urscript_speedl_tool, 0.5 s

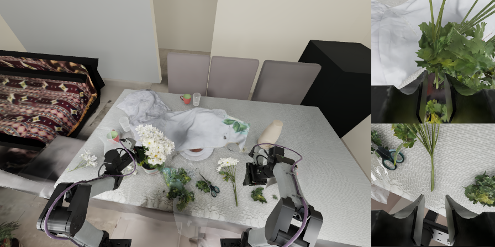R 322 773 311, -34 90 27, 94 33 9, 31. L -216 734 485, 59 7 81, 81 -9 -58, 23. Camera 893, 1 73 68, 100 -1 0

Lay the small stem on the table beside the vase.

speedl(in_tool([0.007, 0.000, -0.041, 0.00, 0.00, 0.00]), a=5) # right
rq_move(165) # right
speedl(in_tool([0.000, 0.001, 0.010, 0.00, 0.00, 0.00]), a=5) # left
rq_move(186) # left
